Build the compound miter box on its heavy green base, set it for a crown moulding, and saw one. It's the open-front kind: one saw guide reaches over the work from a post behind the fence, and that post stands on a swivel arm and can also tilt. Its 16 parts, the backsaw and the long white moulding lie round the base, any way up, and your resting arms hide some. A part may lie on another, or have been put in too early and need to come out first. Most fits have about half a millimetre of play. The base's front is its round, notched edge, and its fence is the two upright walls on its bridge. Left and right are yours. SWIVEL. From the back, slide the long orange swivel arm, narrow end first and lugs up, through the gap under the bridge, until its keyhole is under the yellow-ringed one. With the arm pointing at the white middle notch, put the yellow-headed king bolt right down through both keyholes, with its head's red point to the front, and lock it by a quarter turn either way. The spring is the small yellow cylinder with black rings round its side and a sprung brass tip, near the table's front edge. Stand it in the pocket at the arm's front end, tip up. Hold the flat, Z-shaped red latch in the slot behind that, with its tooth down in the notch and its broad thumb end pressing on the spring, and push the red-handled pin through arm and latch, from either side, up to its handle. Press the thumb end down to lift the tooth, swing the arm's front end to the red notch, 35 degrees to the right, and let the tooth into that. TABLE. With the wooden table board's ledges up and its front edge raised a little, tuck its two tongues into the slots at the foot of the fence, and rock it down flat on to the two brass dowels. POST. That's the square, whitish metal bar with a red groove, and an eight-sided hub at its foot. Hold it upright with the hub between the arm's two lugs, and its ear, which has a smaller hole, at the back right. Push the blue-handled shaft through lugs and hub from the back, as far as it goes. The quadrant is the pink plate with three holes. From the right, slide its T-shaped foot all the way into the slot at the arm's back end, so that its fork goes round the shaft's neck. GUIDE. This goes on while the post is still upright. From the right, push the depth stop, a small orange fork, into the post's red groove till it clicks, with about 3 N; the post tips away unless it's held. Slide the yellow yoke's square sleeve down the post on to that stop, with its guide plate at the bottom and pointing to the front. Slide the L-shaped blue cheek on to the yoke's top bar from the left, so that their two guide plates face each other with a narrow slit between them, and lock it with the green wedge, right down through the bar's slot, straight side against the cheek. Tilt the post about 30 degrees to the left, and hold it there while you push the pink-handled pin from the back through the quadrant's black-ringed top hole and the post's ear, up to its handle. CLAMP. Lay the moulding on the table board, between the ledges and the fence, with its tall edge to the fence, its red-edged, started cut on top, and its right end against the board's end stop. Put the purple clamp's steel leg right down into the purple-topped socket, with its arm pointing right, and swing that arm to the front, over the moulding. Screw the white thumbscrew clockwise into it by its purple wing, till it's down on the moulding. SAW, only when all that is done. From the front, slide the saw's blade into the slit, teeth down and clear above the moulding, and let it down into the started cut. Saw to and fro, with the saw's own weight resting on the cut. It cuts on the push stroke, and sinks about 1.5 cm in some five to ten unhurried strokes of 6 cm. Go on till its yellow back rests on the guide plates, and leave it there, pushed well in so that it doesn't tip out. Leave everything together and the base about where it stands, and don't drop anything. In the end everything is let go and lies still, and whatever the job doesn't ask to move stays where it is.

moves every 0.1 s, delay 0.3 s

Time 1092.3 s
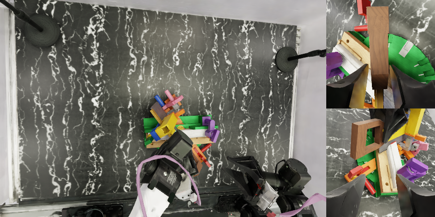C601 R579648188402513518510457590049 L549663193566567464427545449035

L499490501
L499490501
L500490500
L499491501
L499494500
hold
L499502500
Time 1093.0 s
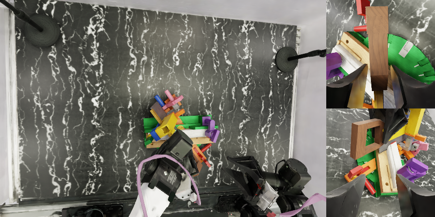C601 R579648188402513518510457590049 L550661193566566465427547450035

L499503500
L499502500
L500502500
hold
